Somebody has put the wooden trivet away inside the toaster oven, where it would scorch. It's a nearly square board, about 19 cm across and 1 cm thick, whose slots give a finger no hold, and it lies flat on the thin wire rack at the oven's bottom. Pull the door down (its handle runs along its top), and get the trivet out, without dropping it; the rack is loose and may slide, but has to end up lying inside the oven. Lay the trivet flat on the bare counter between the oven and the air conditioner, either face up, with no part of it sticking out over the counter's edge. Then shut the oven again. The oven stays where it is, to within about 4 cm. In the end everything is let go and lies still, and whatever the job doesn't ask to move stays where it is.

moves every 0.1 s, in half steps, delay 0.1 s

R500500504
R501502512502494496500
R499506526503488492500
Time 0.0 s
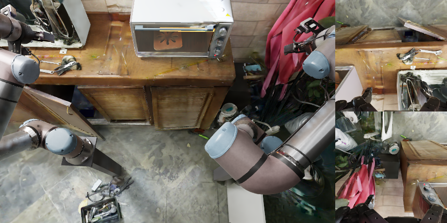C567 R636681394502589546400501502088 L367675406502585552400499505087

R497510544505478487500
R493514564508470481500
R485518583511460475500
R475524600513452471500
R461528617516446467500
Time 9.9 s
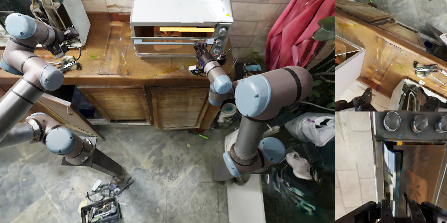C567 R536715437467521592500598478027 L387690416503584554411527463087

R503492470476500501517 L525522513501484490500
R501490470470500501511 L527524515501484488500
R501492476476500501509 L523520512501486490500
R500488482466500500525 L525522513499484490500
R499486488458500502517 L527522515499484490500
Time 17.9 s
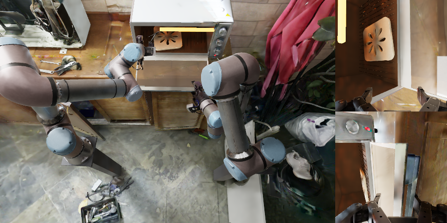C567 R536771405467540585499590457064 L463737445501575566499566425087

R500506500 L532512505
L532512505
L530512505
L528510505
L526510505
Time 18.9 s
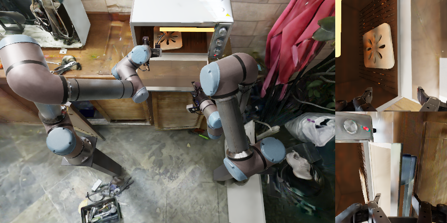C567 R536772405467540585499590457064 L471740446501573568499568427087

L516506504
L514504501
L512504501502500500500
L512504501
L510504501
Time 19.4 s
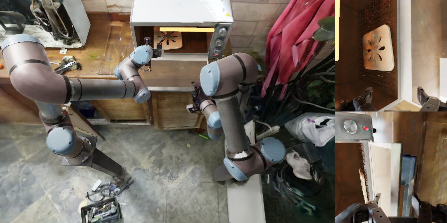C567 R536772405467540585499590457064 L473741447501573568499568427087

L510504501
L510504501
L510504501
L510502503
L510502503
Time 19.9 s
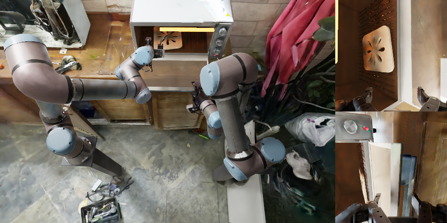C567 R536772405467540585499590457064 L474742447501573569499569427087

L510502503
L510504501
L510504501
L508504501
L506502501
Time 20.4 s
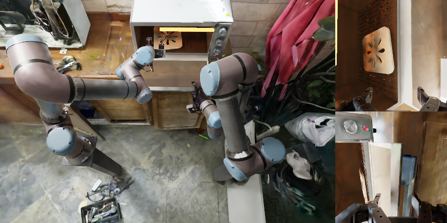C567 R536772405467540585499590457064 L475742447501573569499569427087

L504502500
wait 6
L509504507
L532518523492500501500
L559538549482500502500
L587562574470500503500
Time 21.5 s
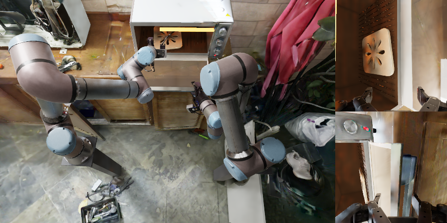C567 R536772405467540585499590457064 L477743448501573568499568427087

L604584596460500502500
L611598608454500501500
L603604611452500501500
L586598602456500499500
L562580579464498500500
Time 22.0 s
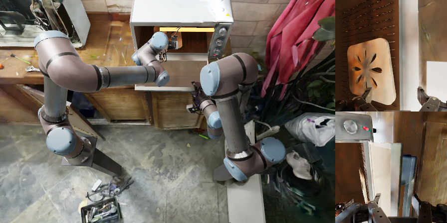C567 R536772405467540585499590457064 L493755462500585552498552415087

L537554552476498499500
L519534530484498500500
L508518515492500499500
L503510508
L500504504
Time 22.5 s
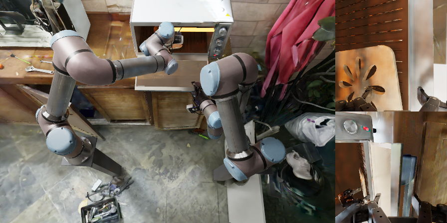C567 R536772405467540585499590457064 L499763470500591541499541409087

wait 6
L500502498
L500504498
L500506498
L500506498
L500506500
L502508500
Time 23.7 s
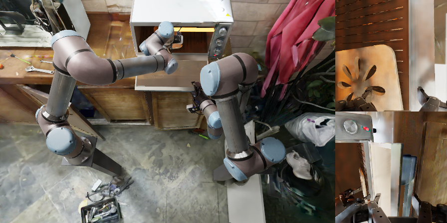C567 R536772405467540585499590457064 L499763470501591541499541409087

L502508500
L502510500
L500510498
L500508498
L500508498
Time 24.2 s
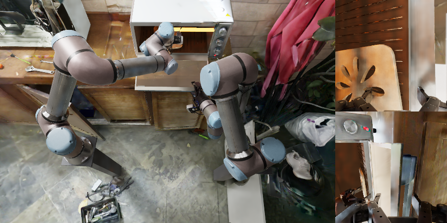C567 R536772405467540585499590457064 L499764470501591541499541409087

L502508500
L502508500
L502510500
L502508500
L502508498
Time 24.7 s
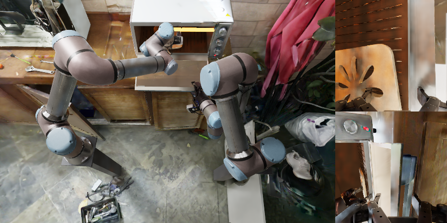C567 R536772405467540585499590457064 L499765470501591541499541409087

L500508498
L500510498
L500500500
hold
L500498500
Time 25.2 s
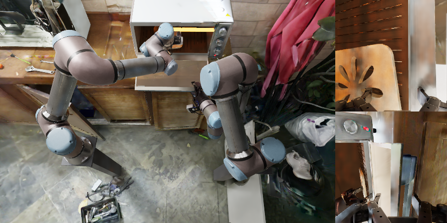C567 R536772405467540585499590457064 L499766470501591541499541409088

L500496500
L500494500
L502494500
L502496500
L502498500
L502500500
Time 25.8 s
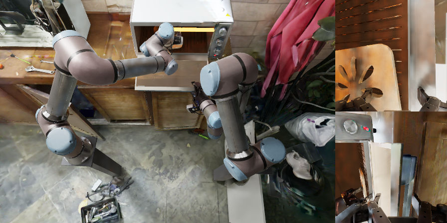C567 R536772405467540585499590457064 L499765470500591541499541409088

L502502502
hold
L502502496
L501502492504500500500
L501500488506500499492
L500500484510500499492
L500498480512500499487
L502496480512500499487
L502498480514500499485
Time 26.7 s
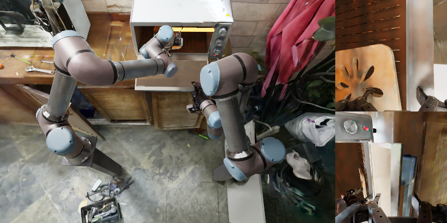C567 R536772405467540585499590457064 L499765469501589545499545411080

L500496478516500502489
L501498472518500502486
L501498472518500502489
L501498474516500500487
L501498476514500499489
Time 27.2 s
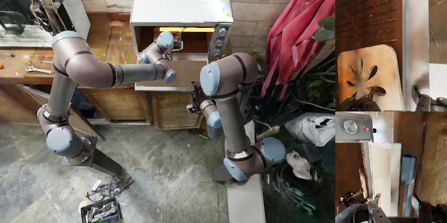C567 R536772405467540585499590457064 L499764467501585552499552415067

L501498476512500499489
L501500476512500499491
L501500474508500501492
L499502472506500501494
L499502472504500500495
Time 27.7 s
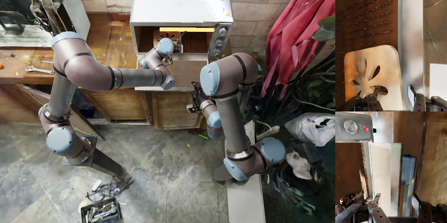C567 R536772405467540585499590457064 L499763464501582558500558418056

L499504472
L501504476
L500506478
L500508478
L500508480
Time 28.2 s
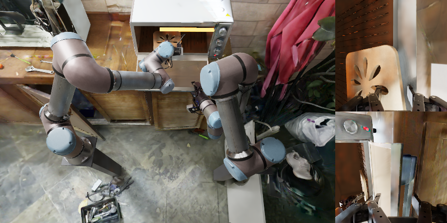C567 R536772405467540585499590457064 L499763461501581559500559419053

L500510480
L500510480
L500510480
L500510482
L500510484
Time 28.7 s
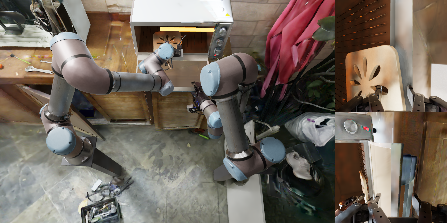C567 R536772405467540585499590457064 L499763459501581559500559419053

L499510488
L501508492
L501504494
L501500494
L501494494
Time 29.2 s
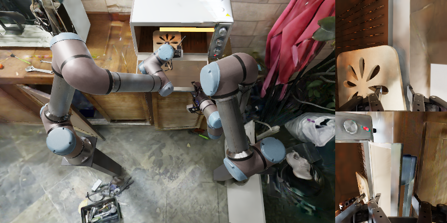C567 R536772405467540585499590457064 L499764458501581559500559419053

L501490494
L500486496
L500484498
L502484498
L502488500
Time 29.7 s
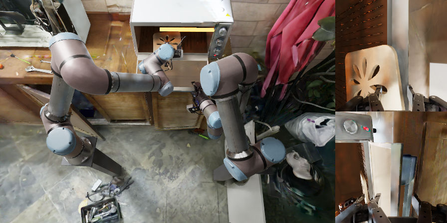C567 R536772405467540585499590457064 L498763457500581558499558419053

L504490502
L504494502
L500500500
hold
hold
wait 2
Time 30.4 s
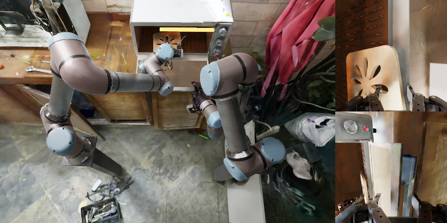C567 R536772405467540585499590457064 L498762457500581558499558419053

hold
hold
hold
L501496508514500501495
L500494516530500501495
L502494522544500501490
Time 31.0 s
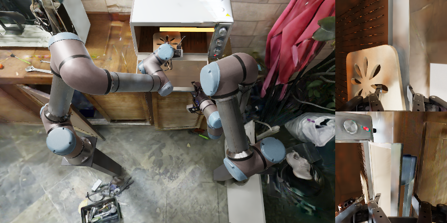C567 R536772405467540585499590457064 L498762457501580560500560420053

L502498522554500502490
L502498522558500500489
L500498520560500500492
L499498514550500501493
L499500508540500500500
